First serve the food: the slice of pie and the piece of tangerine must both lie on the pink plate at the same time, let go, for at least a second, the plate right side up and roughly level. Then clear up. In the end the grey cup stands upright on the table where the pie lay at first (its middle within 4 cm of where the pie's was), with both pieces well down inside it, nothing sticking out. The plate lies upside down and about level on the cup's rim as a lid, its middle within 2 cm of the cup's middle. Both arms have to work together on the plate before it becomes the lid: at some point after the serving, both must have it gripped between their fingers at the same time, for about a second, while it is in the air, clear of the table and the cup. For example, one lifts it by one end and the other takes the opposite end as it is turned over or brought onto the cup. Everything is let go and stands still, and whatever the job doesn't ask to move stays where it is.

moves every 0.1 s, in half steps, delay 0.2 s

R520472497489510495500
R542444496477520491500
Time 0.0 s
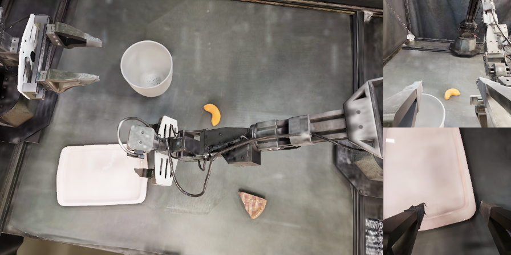C576 R466664275426568500507508599064 L459609311600508499499493400065

R558436484474522486500
R567448474477520483500
R549470477486512486500
R551478473488512486500
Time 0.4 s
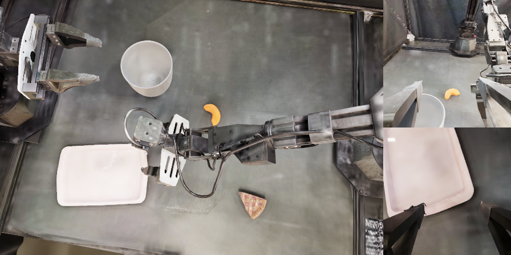C576 R475658273434575498522521595064 L459609311600508499499493400065

R562488469487514482500
R554486470490512483500
R558488468492514483500
R564490469491518481500
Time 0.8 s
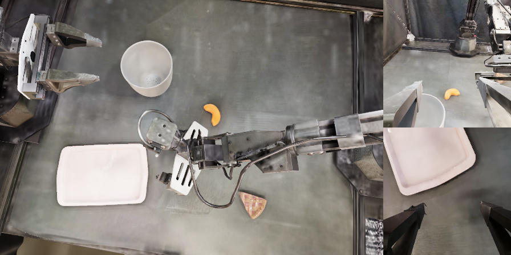C576 R485657268442582497532525591064 L459609311600508499499493400065

R560488469494516483500
R562488467497514482500
R568490466497516480500
R568494466499518480500
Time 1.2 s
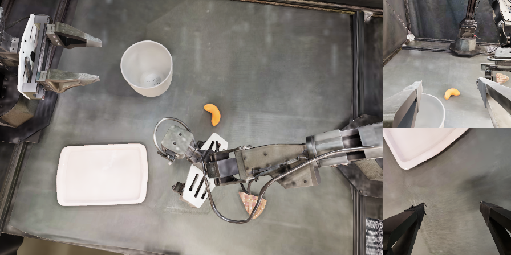C576 R496656262453588499545525586064 L459609311600508499499493400065

R568494466501518482500
R572494466506518483500
R572492466506516483500
R574496465510516484500
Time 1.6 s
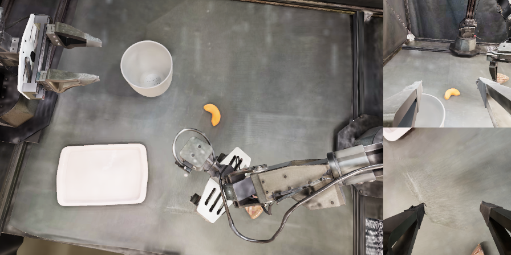C576 R509656256464593504558519579064 L459609311600508499499493400065

R574496467512516486500
R568496470512514488500
R546496481509510493500
R536498487511508494500
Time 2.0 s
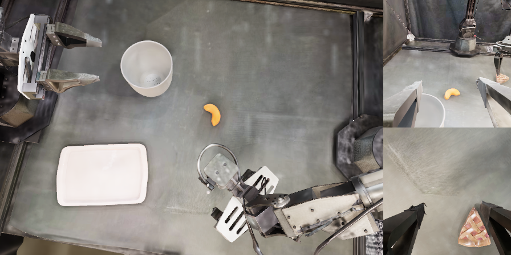C576 R522655249473596512567509574064 L459609311600508499499493400065

R533498489512508496500
R535498487512506496500
R529498490510504499500
R523498493508504499500
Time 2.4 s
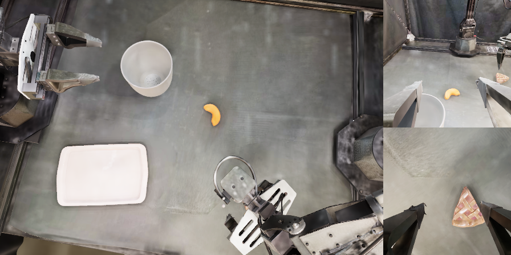C576 R528655246477596519571503571064 L459609311600508499499493400065

R518498497506504499500
R514498498506504499500
R514498498506504499500
R514498498506504499500
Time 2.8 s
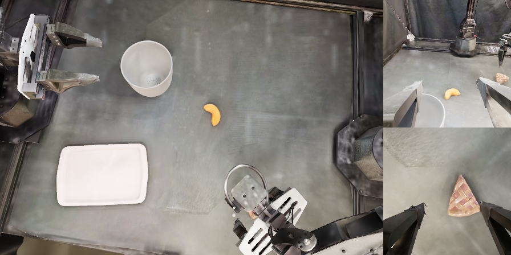C576 R532655244478595522572501569064 L459609311600508499499493400065

R514500498506502499500
R508500501
R503500504
R501498504
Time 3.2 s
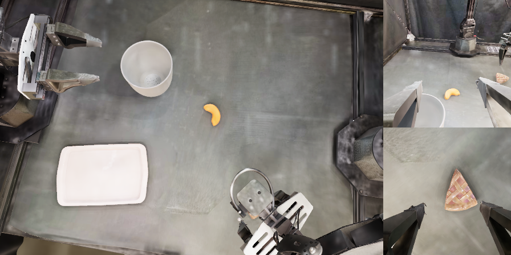C576 R534655243479595524573499568064 L459609311600508499499493400065

R499498506
R499498504
R499498504
hold
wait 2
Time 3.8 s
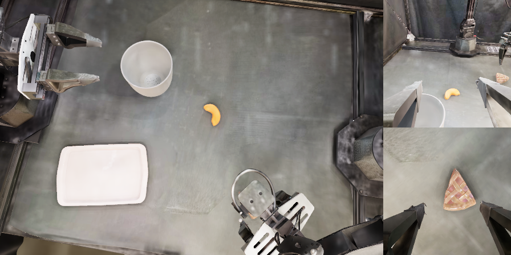C576 R534654243479595525573498568064 L459609311600508499499493400065

hold
R503524510502492500500
R506542515500484500500
R506540515500484500500
R503538518500490498500
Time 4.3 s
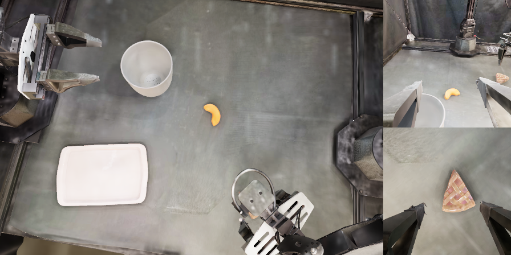C576 R535657244478594524570498571064 L459609311600508499499493400065

R499536520502494498500
R497538521
R498530516
R498526514
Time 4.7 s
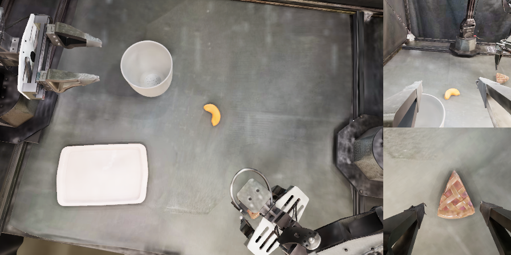C576 R535662245476594523566498575064 L459609311600508499499493400065

R498524514
R496526515
R496524515
R498524512
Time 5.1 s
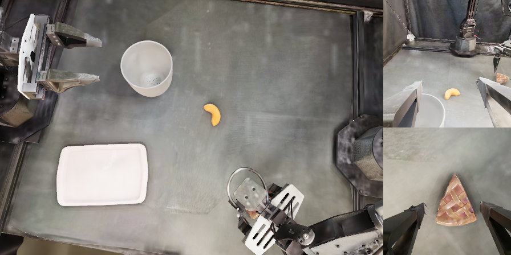C576 R534665246476594523565498576064 L459609311600508499499493400065

R498524514
R500518512
R502512512
R501510510
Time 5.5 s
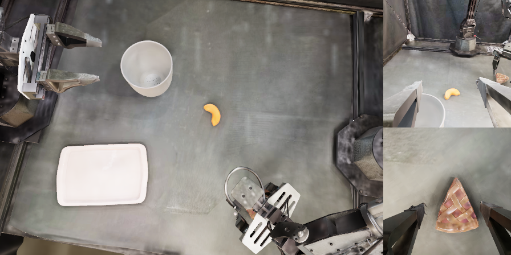C576 R534668247476594523565498576064 L459609311600508499499493400065

R501508510
R501508510
R501506508
R503504506
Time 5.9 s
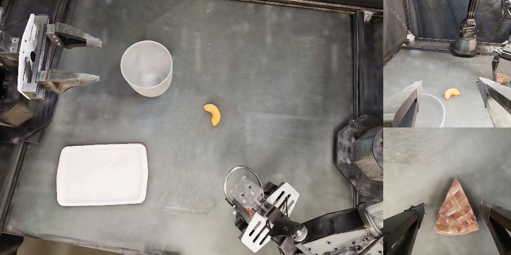C576 R534669248477594523566498575064 L459609311600508499499493400065

hold
hold
hold
hold
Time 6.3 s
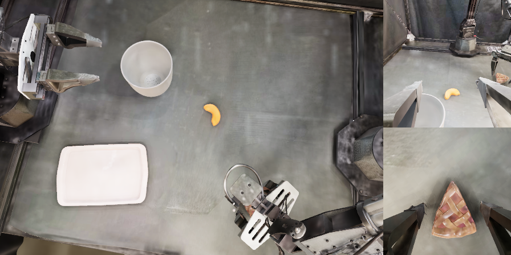C576 R534669248477594524566497575064 L459609311600508499499493400065

R498500500500498500494
R498500500500498500494
R500500498500500500488
R500500500500500500488
R500500500500500500488
R500500500500500500488
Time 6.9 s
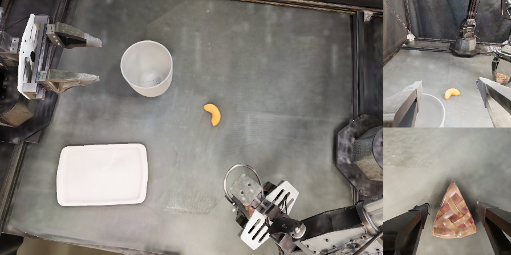C576 R534669248477594523566497575050 L459609311600508499499493400065

R500500500500500500488
R500500500500500500488
R500500500500500500488
R500500500500500500488
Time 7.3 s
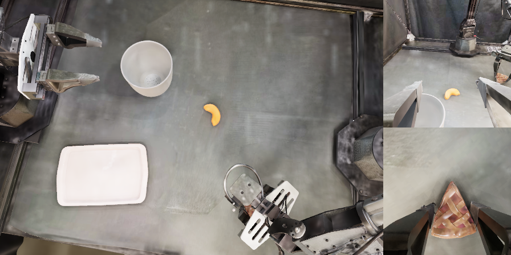C576 R534669248477594523566497575039 L459609311600508499499493400065

R500500500500500500488
R500500500500500500494
R500500500500500500494
R500500500500500500494
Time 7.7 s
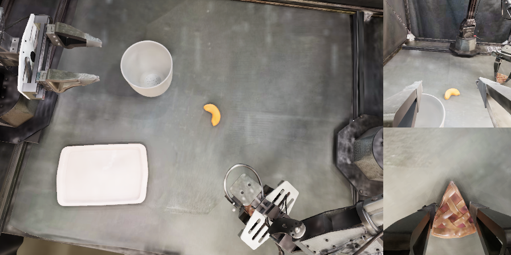C576 R534669248477594523566497575038 L459609311600508499499493400065

R500500500500500500504
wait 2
R497470496 L510508499505502509482
R497440496 L520516497511502519482
R491414491 L530516498514504524489
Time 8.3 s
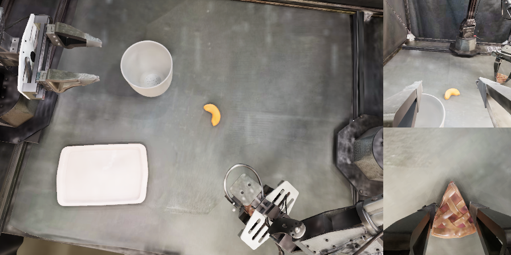C576 R534669248478595524566496575038 L459610311600509498499494400058

R490436489 L524504499510502515500
R463460497496496503500 L524504497510504515500
R436476503496492503500 L528502496510504517500
R417482514498494502500 L532508496513506520500
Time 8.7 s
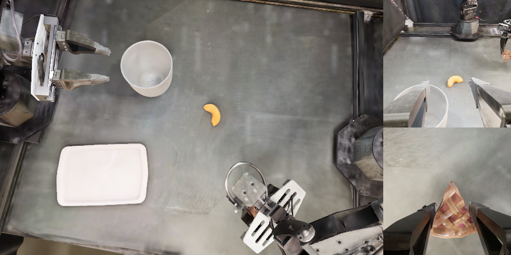C576 R533659248478595524565496576038 L463615311597522498498501400047

R437486511 L523500495510504515500
R437488509499496504500 L524500497510506515500
R426490508499492504500 L527502494512508516500
R413490514499490504500 L534506495513508518500
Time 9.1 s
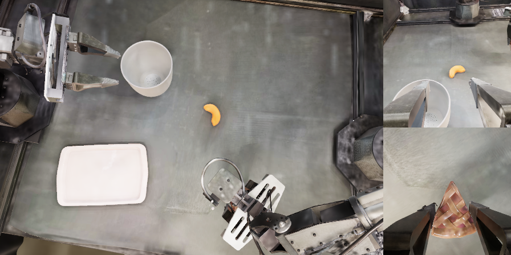C576 R522658250478595523562496578038 L466618311594535498495507400047

R433490510497494505500 L526500496508506513500
R433488510497494507500 L526500496506506513500
R424488509499490506500 L530500496508506517500
R411486513499488508500 L532504496509508519500
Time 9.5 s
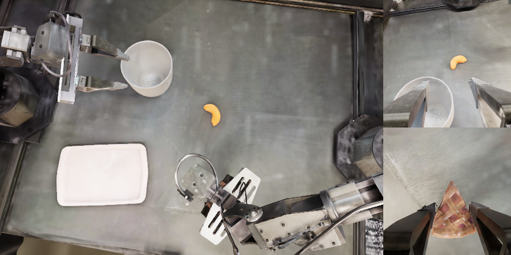C576 R510658253476595521558497581038 L470621310589546497489515402047

R433486510499492508500 L526498496508506513500
R431484510499490508500 L526498496508506513500
R421482509499486510500 L530502496508508515500
R409482515499486510500 L533504493511510519500
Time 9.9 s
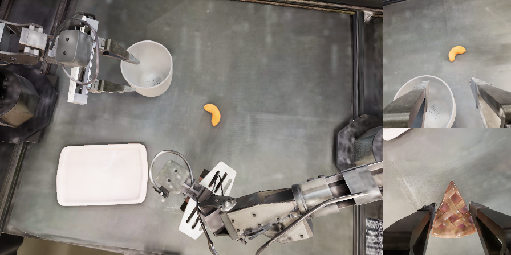C576 R499658255474594520553497585038 L474624310582557497483519403047

R431482512499490510500 L525498494508506511500
R431482510499490510500 L527496494508508511500
R421480509500486512500 L531500494508510515500
R409480513500484514500 L534502495509510519500
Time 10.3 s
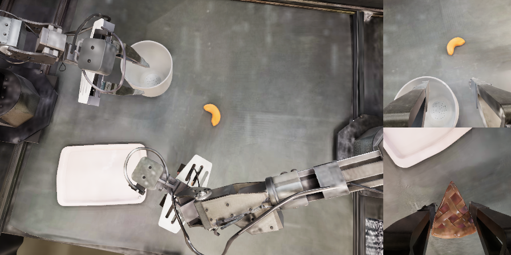C576 R488659258470594518547497588038 L478628309576565496477522405047

R431478512500490512500 L526496496506508511500
R429478512502490512500 L528496496508508511500
R419476510502484514500 L532500496508510513500
R409474513502482516500 L535502493508512517500
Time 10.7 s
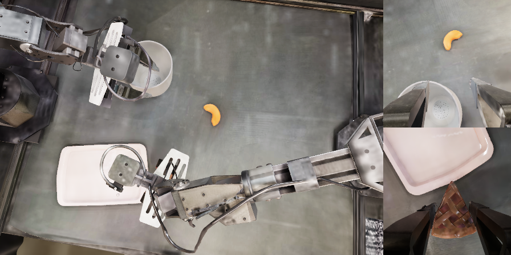C576 R476659260465592517538498592038 L482631309566575496468524408047

R431474514500490514500 L527496494506510511500
R435492511500494512500 L529496494508510513500
R431506510502492512500 L535500493508514517500
R431514510502492512500 L537502493508514517500
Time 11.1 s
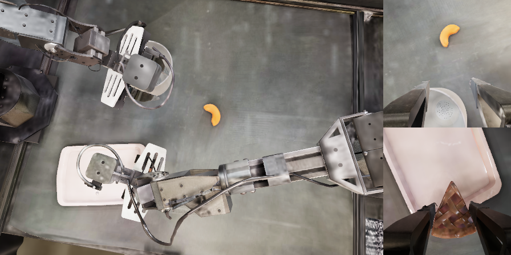C576 R464660263460590515531498595038 L486635308556582496459524412047

R447506510500496512500 L543506492509518521500
R460500506497498510500 L551512491512522525500
R468492503499498508500 L557516490512524529500
R474490500499498508500 L557516490510526529500
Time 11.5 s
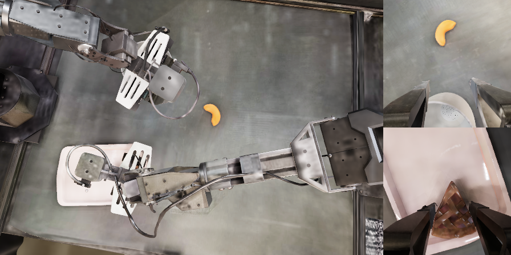C576 R457667265458589515528497596038 L493640308541591497445522419047

R480488499499500506500 L559516490510526529500
R482490499497500507500 L559516490510528527500
R486492498 L559512488508528525500
R488490500 L553506488505524522500
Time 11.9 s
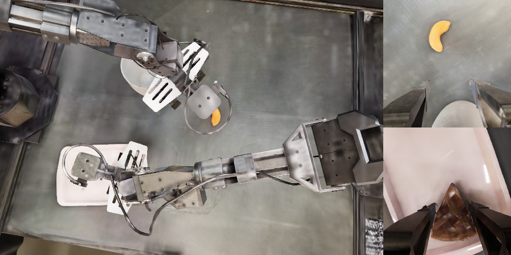C576 R454668265456589515527498596037 L502648307520598498428514432047

R490492501 L545500492504520514500
R490490499 L539494492503516510500
R492492499 L535488493501512506500
R492492499 L529482492500510502500
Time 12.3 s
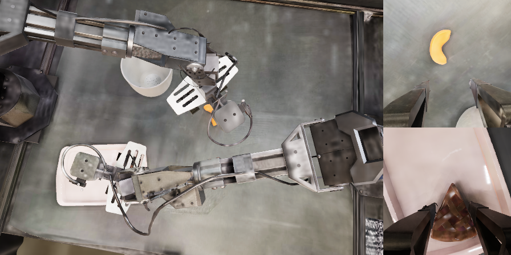C576 R454668265456589514527498596036 L509654306506600500418504442047

R492492499 L525480492500508500500
R492492499 L523476493500508500500
R492492499 L523476491500508500500
R492492499 L521476493500508498500
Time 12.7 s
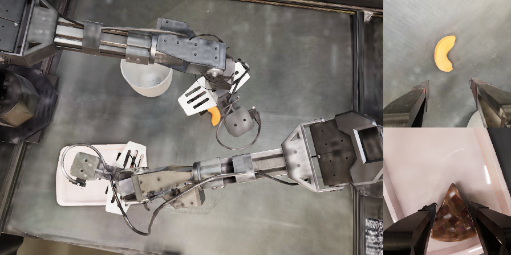C576 R454668265456589514527498596036 L512656306500600500415500447047

R494492499 L521476493500508498500
R494492501 L517472494499504496500
R494492501 L513468492
R494492501 L511466492499502492500
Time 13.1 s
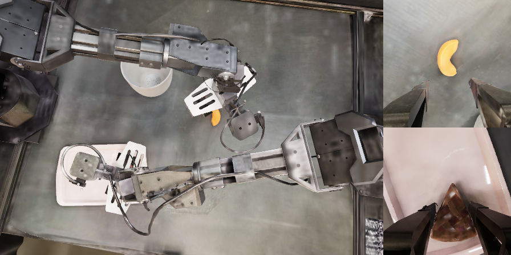C576 R454668265456589514527498596036 L514658305496600501413497450047

R492492499 L509464493499502492500
R492492499 L509464493499500492500
R494492501 L509464495499500492500
R494492501 L507466495499500492500
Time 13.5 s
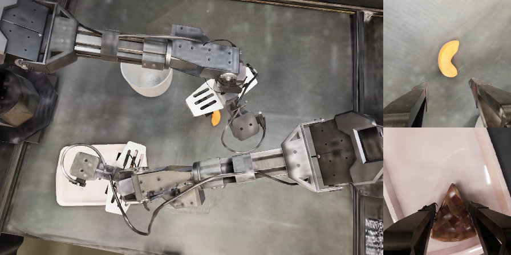C576 R454668265456589514527498596036 L514658305496600501413497451047

R494492501 L506470497499500494500
R494492501 L504478497
R494492501 L502488500
R494492501 L502494498
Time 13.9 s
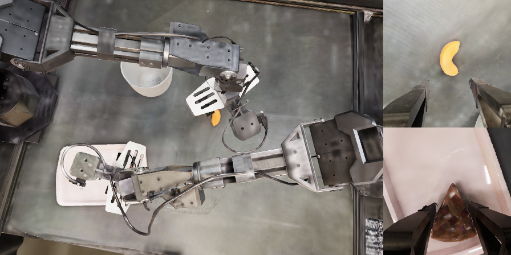C576 R454668265456589514527498596036 L515655305499600500413499451047

R494492501
R494492501
R494492501
R494492501
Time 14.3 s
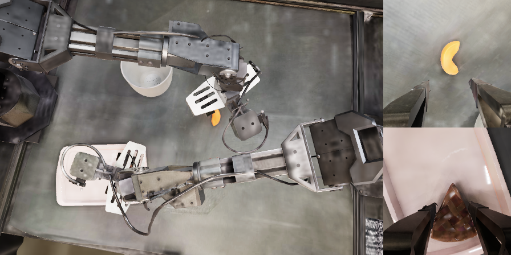C576 R454668265456589514527498596036 L515654304499600500413499451047

R494492501
R494492501499500504517
R494492501498500502517
R494492501500500502511
R496486501
R493480497
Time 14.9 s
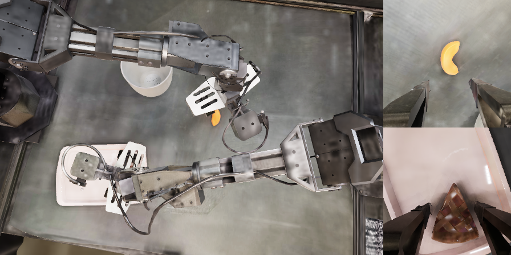C576 R454670265457589514527498596052 L515654304499600500413499451047

R493482497
R493482497
R509456493 L502516498500504500500
R525434488 L505532495500510500500
R538416484 L505546491500512500500
R532444483 L499546492501508504500
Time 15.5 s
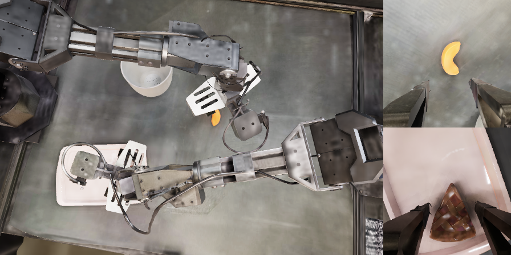C576 R455665266455588514528498596052 L517654304501600500412501453047

R543458476497498496500 L495554493501506506500
R559464473495496493500 L491560495501506508500
R573456471495494491500 L492566497501506508500
R551466477497496494500 L490556499501504508500
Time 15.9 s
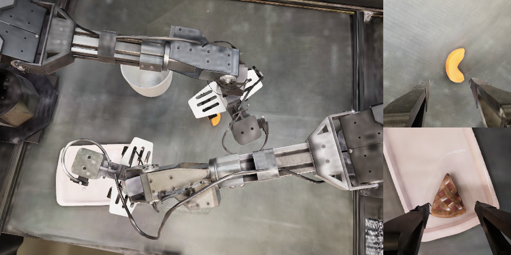C576 R461655264456589513528499596052 L518657303503600500410503456047

R555474476497494492500 L490548499501502506500
R567478474495494491500 L488546502501502506500
R579468471495492491500 L488546502501502506500
R557478476497494492500 L488542502501502508500
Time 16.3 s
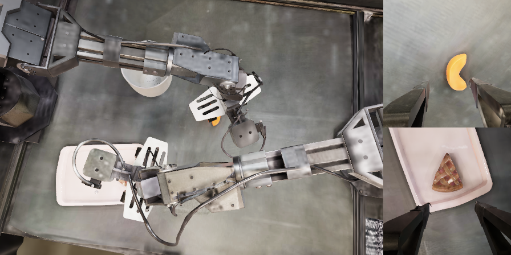C576 R471648262458590510526501597052 L518662303503600500410503457047

R559482473495494495500 L488540502501500508500
R569482474495494493500 L488538502501500508500
R577472471493492493500 L488538502501500506500
R557484476495492495500 L488536502501502506500
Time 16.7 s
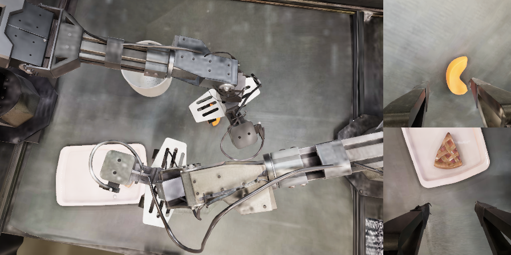C576 R479643259460591507524503597052 L518664303503600500409502458047

R557486478495492495500 L488534502501502508500
R567486476495492493500 L486534502501500508500
R577476473495492493500 L488532502501500508500
R559488475495494495500 L488530502501500506500
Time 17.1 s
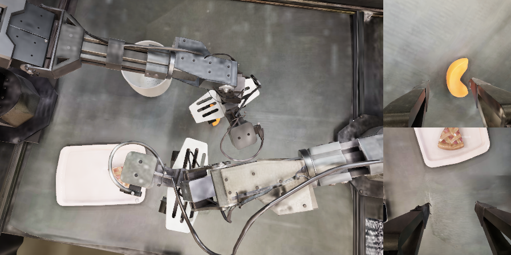C576 R491636257461592502520506598052 L518665303502600500409502458047

R561490475495492495500 L488530502501502506500
R567490476495490495500 L488530502501502506500
R573482473493490495500 L488528502501500506500
R557494478495492495500 L488530502501500508500
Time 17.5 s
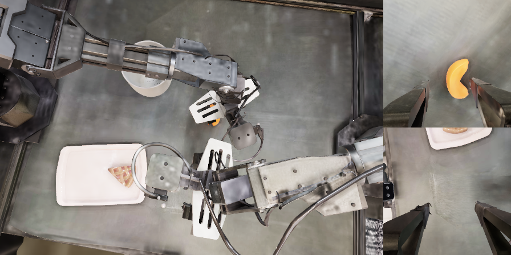C576 R501630254461592498517510598052 L518666303503600500409502458047

R550498481497492494500 L490524501501500506500
R546504481497492494500 L494514501
R544504482497494496500 L496506501
R538508482497494494500
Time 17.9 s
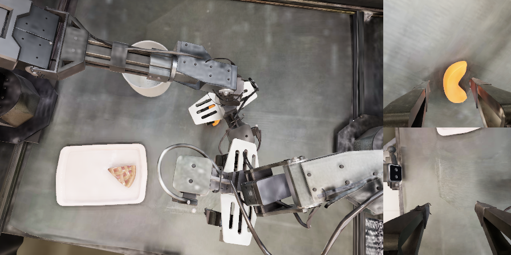C576 R509625252460592493513513598052 L517669303500600501409500458047

R530510486497494494500
R527514488499496494500
R523514489499496494500
R522516487499496494500
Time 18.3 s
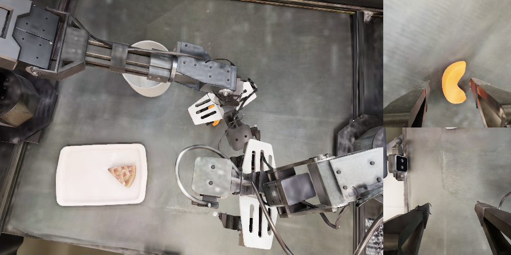C576 R514623250459591491511515598052 L517669303500600501409500458047

R522516487499496494500
R522518487499496494500
R517520490499496492500
R511522490501496492500
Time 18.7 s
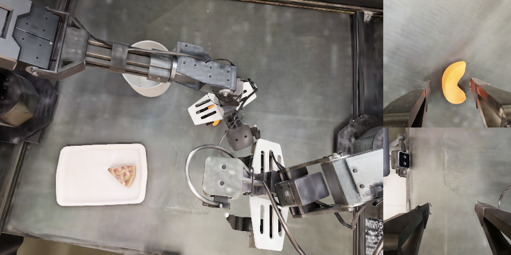C576 R517621250459590489510516598052 L517669303500600501409500458047

R507524493501496492500
R505524493501498494500
R505524493501498494500
R505524493501498494500
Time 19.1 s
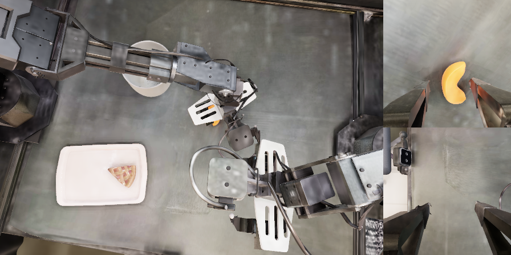C576 R517621249459591489510517598052 L517669303500600501409500458047

R503520493501498494500
R501516496
R502510498
R502506498
